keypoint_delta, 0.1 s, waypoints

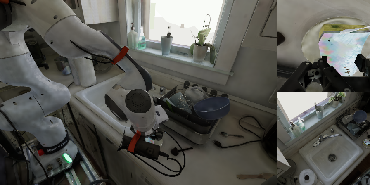R 39 524 421, 13 91 39, -94 -1 34, 53. Camera 589, 0 55 84, 100 1 0

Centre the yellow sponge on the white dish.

R499507500466499512542501485
